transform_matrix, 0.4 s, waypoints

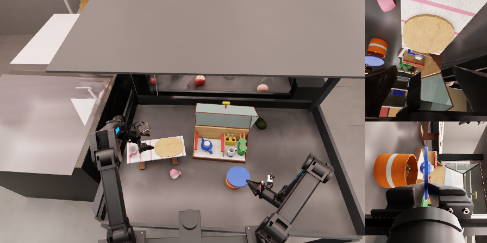R 277 -297 126, 69 69 -21, 15 15 98, 6. L 481 211 236, 15 -70 -70, 94 31 -11, 83. Camera -84 30 1219, 57 0 -82, -3 -100 -2
right matrix: -0.708 0.152 0.690 0.277 0.707 0.152 0.691 -0.297 0.000 0.977 -0.214 0.126; gripper: 0.006
left matrix: -0.297 0.944 0.146 0.481 0.645 0.311 -0.698 0.211 -0.704 -0.113 -0.701 0.236; gripper: 0.083

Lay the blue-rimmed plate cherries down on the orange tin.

right matrix: -0.714 0.149 0.684 0.284 0.700 0.154 0.697 -0.296 -0.001 0.977 -0.214 0.115; gripper: 0.000
left matrix: -0.295 0.945 0.144 0.480 0.650 0.309 -0.694 0.209 -0.700 -0.112 -0.705 0.235; gripper: 0.084
